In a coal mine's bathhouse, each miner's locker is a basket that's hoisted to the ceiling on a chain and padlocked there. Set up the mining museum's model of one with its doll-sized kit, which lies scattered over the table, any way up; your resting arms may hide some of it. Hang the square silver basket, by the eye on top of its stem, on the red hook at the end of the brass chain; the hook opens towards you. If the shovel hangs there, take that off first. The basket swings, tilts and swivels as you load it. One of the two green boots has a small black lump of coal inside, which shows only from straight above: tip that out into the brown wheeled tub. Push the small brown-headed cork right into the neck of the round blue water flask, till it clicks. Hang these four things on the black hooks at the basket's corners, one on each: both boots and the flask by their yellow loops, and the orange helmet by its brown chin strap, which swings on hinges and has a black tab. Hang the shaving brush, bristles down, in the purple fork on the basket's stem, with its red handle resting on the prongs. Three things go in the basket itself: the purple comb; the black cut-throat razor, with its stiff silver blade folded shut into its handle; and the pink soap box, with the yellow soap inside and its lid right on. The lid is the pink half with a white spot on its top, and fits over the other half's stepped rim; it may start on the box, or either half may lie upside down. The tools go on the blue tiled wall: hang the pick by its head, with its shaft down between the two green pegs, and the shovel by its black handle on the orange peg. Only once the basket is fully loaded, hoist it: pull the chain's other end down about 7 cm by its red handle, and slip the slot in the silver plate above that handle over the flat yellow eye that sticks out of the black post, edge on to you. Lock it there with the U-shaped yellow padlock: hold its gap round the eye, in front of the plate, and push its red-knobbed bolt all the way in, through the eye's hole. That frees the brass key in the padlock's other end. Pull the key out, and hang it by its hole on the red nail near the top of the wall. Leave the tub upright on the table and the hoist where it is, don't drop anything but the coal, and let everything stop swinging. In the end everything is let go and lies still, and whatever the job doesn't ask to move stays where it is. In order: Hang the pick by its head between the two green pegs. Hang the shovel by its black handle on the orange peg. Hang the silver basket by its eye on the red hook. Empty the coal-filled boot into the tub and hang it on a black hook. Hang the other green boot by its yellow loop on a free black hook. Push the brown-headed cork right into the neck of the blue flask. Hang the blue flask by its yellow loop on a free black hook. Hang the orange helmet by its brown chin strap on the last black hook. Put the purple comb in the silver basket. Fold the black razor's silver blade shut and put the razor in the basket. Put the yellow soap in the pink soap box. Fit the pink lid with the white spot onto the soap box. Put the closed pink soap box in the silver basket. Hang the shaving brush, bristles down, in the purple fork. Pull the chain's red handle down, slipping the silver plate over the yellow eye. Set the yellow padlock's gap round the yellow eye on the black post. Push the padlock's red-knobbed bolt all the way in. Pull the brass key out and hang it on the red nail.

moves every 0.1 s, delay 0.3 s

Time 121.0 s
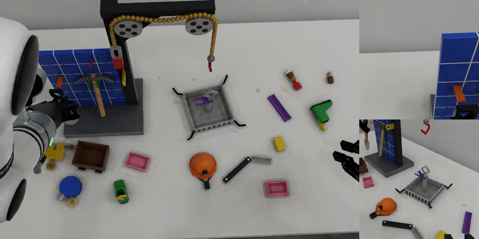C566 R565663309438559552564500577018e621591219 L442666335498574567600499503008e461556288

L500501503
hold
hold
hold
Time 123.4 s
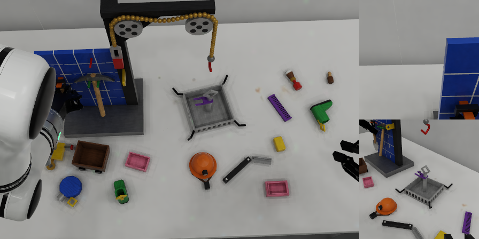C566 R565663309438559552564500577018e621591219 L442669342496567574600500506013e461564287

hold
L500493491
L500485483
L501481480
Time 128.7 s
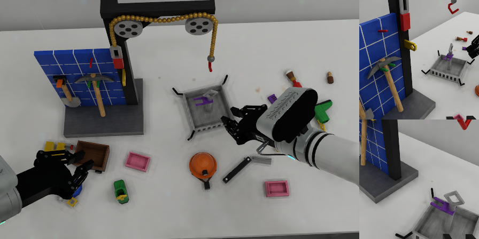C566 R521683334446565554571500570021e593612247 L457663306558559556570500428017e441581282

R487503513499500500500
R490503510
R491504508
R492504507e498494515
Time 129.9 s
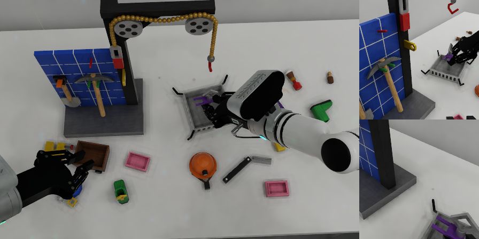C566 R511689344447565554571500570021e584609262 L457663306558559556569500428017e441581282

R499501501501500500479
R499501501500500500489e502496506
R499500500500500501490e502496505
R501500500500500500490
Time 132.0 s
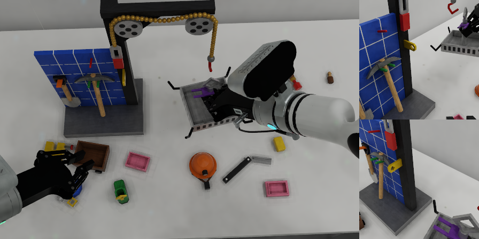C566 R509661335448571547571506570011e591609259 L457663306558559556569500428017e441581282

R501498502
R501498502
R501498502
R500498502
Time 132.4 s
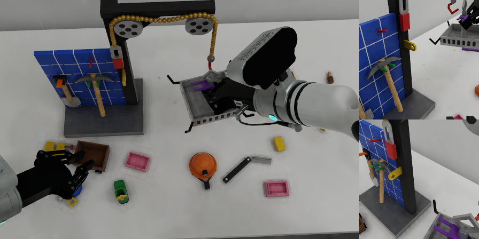C566 R509658336448572547571506570011e591607262 L457663306558559556569500428017e441581282

R500498502
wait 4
R500503503
R501506506
R501508508501501500490
R500507508
R499507507
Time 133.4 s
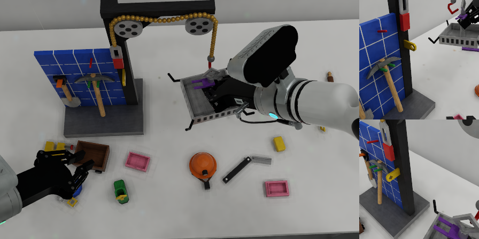C566 R509658337448572547571505570011e591607262 L457663306558559556569500428017e441581282

R498507506
R497504504
R498504503
R498504504
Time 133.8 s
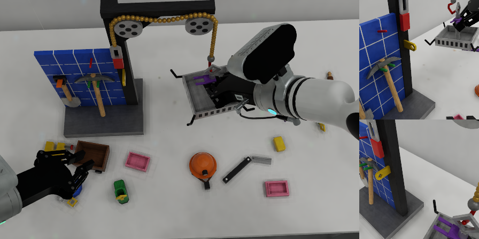C566 R510661341449571548572505569011e590607263 L457663306558559556569500428017e441581282

R498504504e501496505
R497503505504497502490e505497501
R499504505508495502490
R502506505508496502490
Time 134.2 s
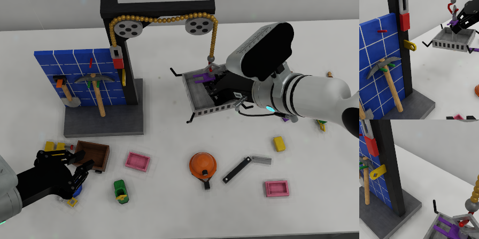C566 R509663343449571548572505569011e589607264 L457663306558559556569500428017e441581282

R501505502504497501490
R501502501
hold
hold
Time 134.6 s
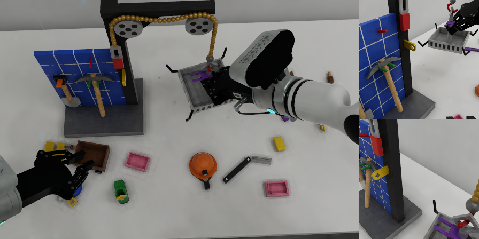C566 R508664345444565551568500574011e591606263 L457663306558559556569500428017e441581282

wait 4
R500500499500500500515
R500500499500500500515
R500500500500500500513
hold
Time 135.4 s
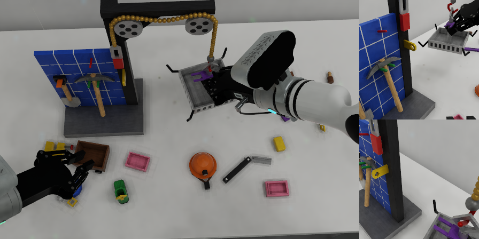C566 R509664345443565551567500574011e592606263 L457663306558559556569500428017e441581282

hold
hold
hold
R505496495
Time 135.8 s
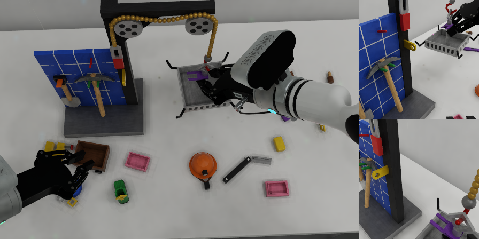C566 R508664345443564551567500574024e592606263 L457663306558559556569500428017e441581282

R509491491
R513488489
R515487489
R515487490
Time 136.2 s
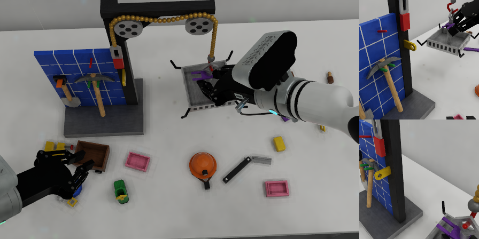C566 R509663344443564551567500574024e593606262 L457663306558559556569500428017e441581282

R515488491
R509493495
R504499498
hold
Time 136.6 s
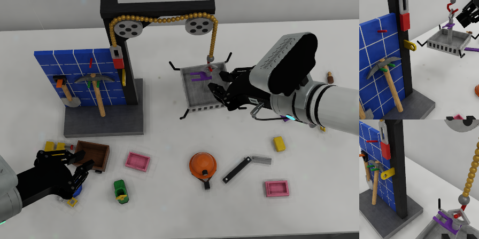C566 R514657339443564551567500574024e598605259 L457663306558559556569500428017e441581282

hold
hold
R512500507500499500500 L501510495500505501517
R523500514500497500500 L501520490499510503517
R532500520500496499500 L500527486498512504511
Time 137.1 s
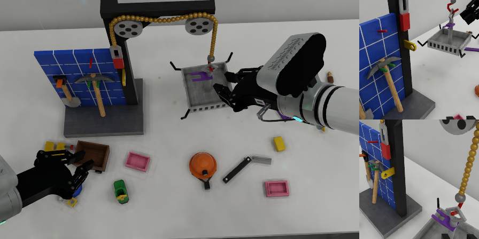C566 R515656338443564551567500574024e601604258 L457663306558559556569500428017e441581281

R533500520500496500500 L501527485497512504500
R533499521499496500500 L501527485497512504500
R532499521499497501500 L501527486498513503500
R527497519499497501500 L501524487498512502500
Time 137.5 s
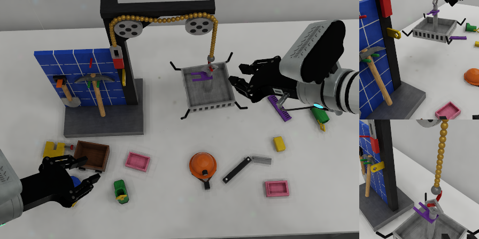C566 R525657344440565547561499579024e606598262 L458672302563563545557501418032e440585279

R522500513499498501500 L500521488499509502500
R516499511500498501500 L500516490499507502500
R510500507 L500511492499505501500
R506499505499499501500 L500509495499505501500
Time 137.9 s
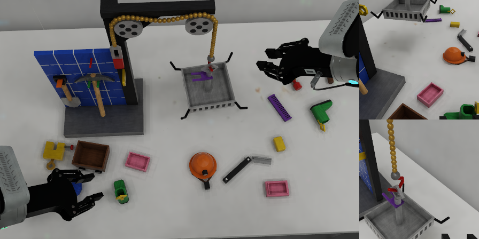C566 R536657351438565544558499582024e607594266 L458681298567566534545501411032e438589276

R506499505499498501500 L499509495499504501500
R507499506 L500508496500504501500
R504499504500499501500 L500508495499503500500
R503499503 L500507496499503500500
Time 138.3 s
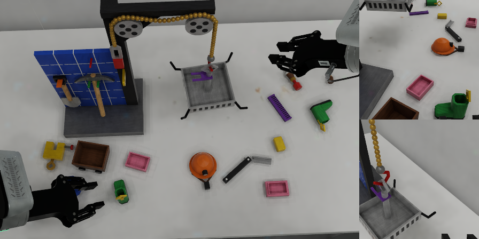C566 R541657355437565543556500583024e605593269 L458685295569567528538501407032e437592274

R503499504500499501500 L499506496
R503499504 L499506497500502501500
R502499503500499501500 L499506496500503501500
L500503498
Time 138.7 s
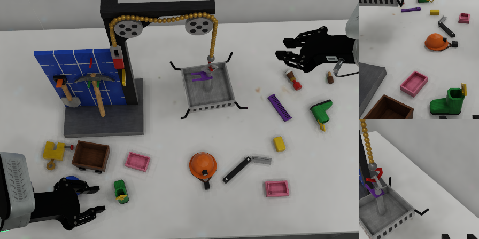C566 R544657356437565542555500584024e604592271 L459688294570567525533500406032e436594272

R498499501 L499501499
R498499500 L499501499
R498499500
R498499500
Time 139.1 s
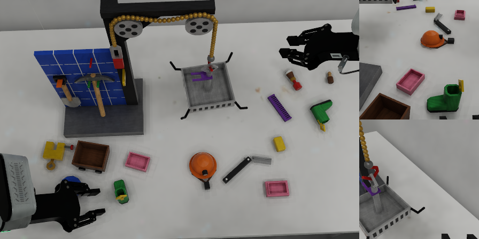C566 R546657357436565541554500584024e603591272 L459689293570568523531501405032e435594271

R498499501
hold
hold
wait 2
L509497503501499494500
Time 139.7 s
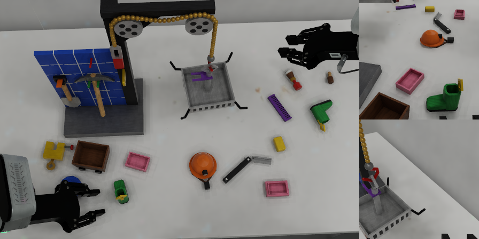C566 R545657358436564541554500584024e603591272 L459689293570568523531501405032e434595270

L517494506502499489500
L514495504502499491500
L510498502502499494500
L511500503502499494500
L511501504501499495500
L507501502
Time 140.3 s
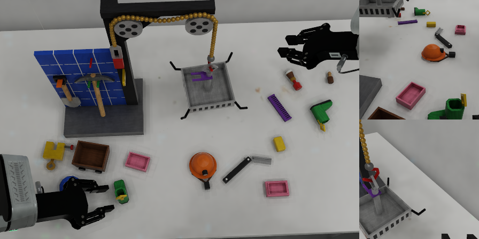C566 R545657358435564541554500584024e603591272 L463688294576559525531500405032e431598266

L505501501
L506502502
L507503503
L508503504e499505493
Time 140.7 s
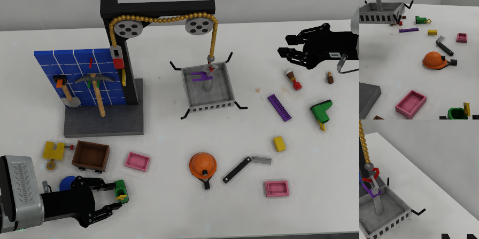C566 R545657358435564541554500584024e603591272 L467688295579555526532499405032e429601262

L506502502e498504493
L503501500e497503494
Le496502495
L501501501501500499477e496503494
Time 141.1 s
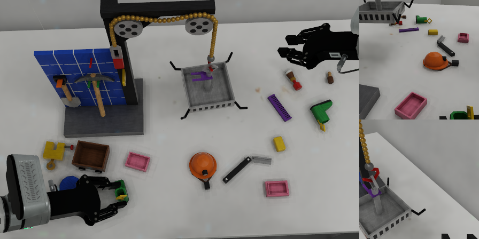C566 R545657358435564541554500584024e603591272 L469690296579555527532499405032e430601261

L500501501501500499477e496503494
L499500500500500500485
L499500500500500500489
L500500501500500500489
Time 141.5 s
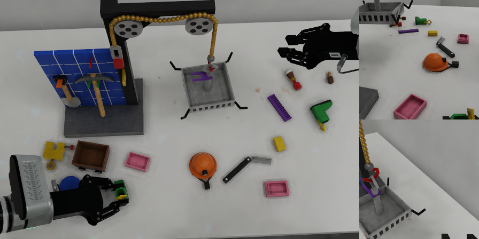C566 R545657358435564541554500584024e603591272 L470690297580554527532500405023e430602260

L501500500500500500489
hold
hold
hold
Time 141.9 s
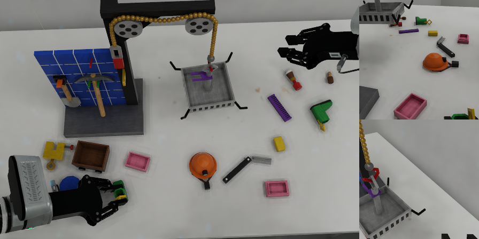C566 R545657358435564541554500584024e603591272 L469690296580554527532500405022e429602260

hold
L500488501
L500477501502500500490
L501471510510498501490
L499474514517495503490
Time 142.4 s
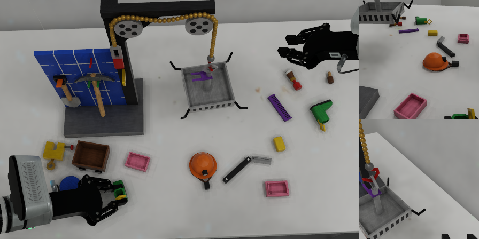C566 R545657358435564541554500584024e603591272 L469689296579555527532499405022e430601262

L497481515520493505490
L497486515521493506490
L496490516521493508490
L496491516520492508490
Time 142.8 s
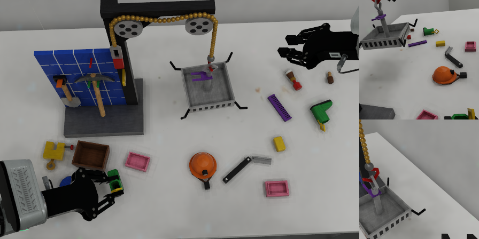C566 R545657358435564541554500584024e603591272 L468680299576552539535518408022e436596270

L493493516519491508490
L490495516518490508490e497507493
L484500516515488506490e492509489
L478504518512486505490
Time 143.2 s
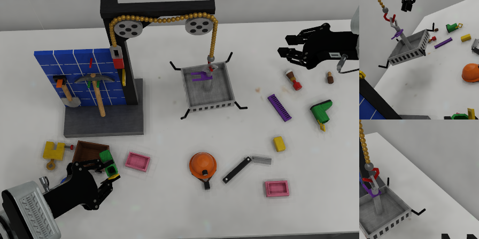C566 R545657358435564541554500584024e603591272 L466676306564546561539549422022e439597270

L474507519512485505490
L475508519512484505490
L477508516513489511490
L481508513514494517490
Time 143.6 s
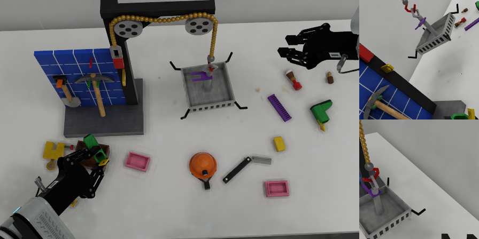C566 R545657358435564541554500584024e603591272 L459676314548537580545568442022e438601265

L489506508515503528490
L496505502515509537490e497504493
L500501502515512540490e497500499
L499500502515512541490
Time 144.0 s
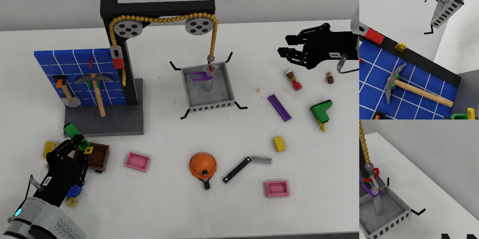C566 R545657358435564541554500584024e603591272 L450679320531528591532587462022e437607257

L500500503516513541490
L503500502515513540490
L504499501515512540490
L506499500515512540490
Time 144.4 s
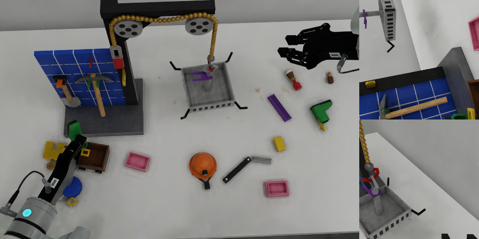C566 R545657358435564541554500584024e603591272 L450680321530528591470593481022e438607256

L507500500515513541490e503499502
L507501499515513541490e501500501
L506501499515513540490
L506501499515512540490
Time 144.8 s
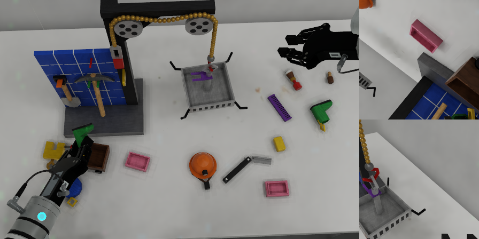C566 R545657358435564541554500584024e603591272 L451681321530528591419558508022e441608257

L505500499509507522490
L503499499502502505490
hold
hold
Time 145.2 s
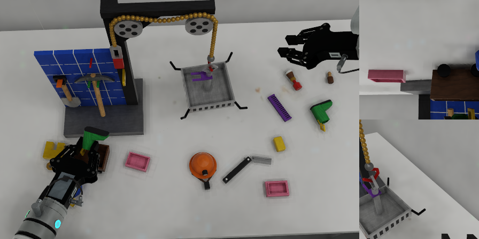C566 R545657358435564541554500584024e603591272 L453681321530528591405503530022e443608257

L500498501
hold
hold
hold
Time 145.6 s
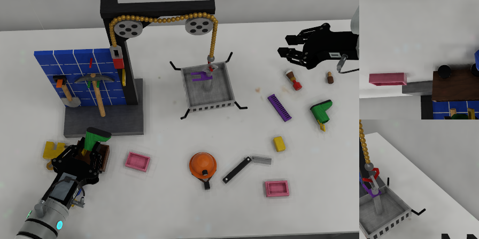C566 R545657358435564541554500584024e603591272 L454681320530528591405500531022e444608257

hold
L510495504495493489490
L521490507489487479490
L535485511487485472490
L537483513486483470490e514472533
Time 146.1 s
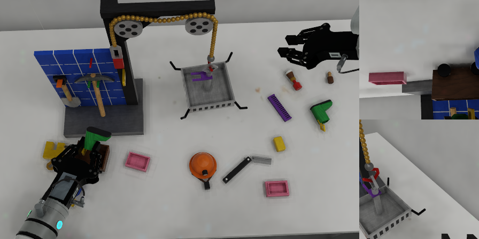C566 R545657358435564541554500584024e603591272 L454681321527529592404507526022e446606261

L537484515487482469490e505472529
L532484518488481468490
L528486521489479469490
L528487523489478470490
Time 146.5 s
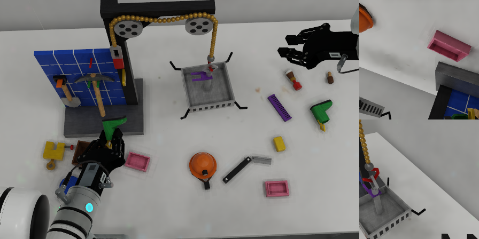C566 R545657358435564541554500584024e603591272 L466676325519535592411546501022e452599270

L527488527491478469490
L525490529492477469490e495491506
L519491533493476470490e494495503
L513491536494475470490
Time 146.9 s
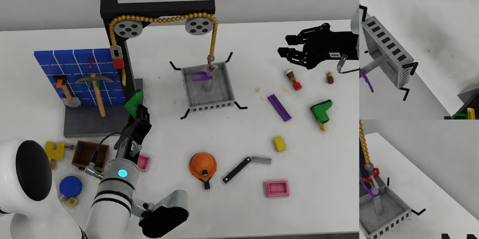C566 R545657358435564541554500584024e603591272 L479671333508542590447578468022e454590278

L505492540495475471490
L502492544497476471490
L496494540498479476490
L496495533498482481490
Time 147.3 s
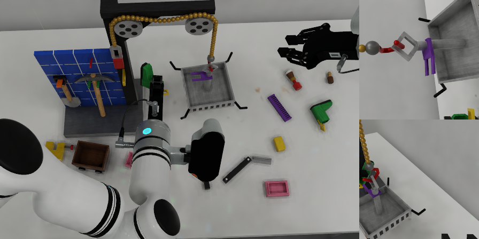C566 R545657358435564541554500584024e603591272 L486667347498549587500587451022e453587279

L499499517499491490490
L501499506500498498490
L501502499
hold
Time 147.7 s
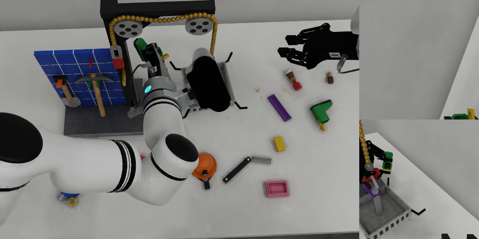C566 R545657358435564541554500584024e603591272 L485665361489552584540580455022e455587280

hold
hold
L502502499501499499490
L503505497502499499490
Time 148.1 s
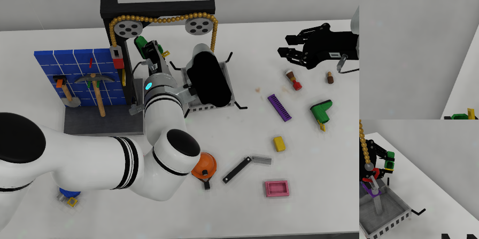C566 R545657358435564541554500584024e603591272 L485665362489553584541580455022e456587279

L505509494
L505510494501499500490
L505508495
L505508495
L504506496
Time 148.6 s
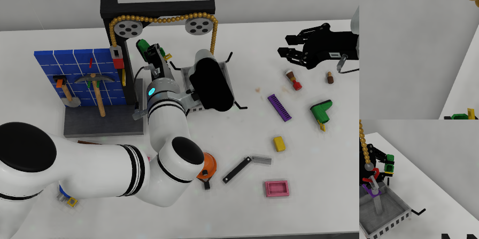C566 R545657358435564541554500584024e603591272 L486667361489551585542580458022e457589278

L503506497
L504507497
L504506497
L503504497
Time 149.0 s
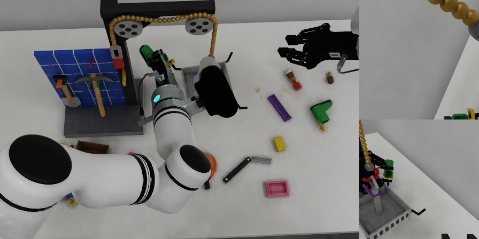C566 R545657358435564541554500584024e603591272 L488669360488551585543580458022e460591276

L501502499
hold
hold
hold
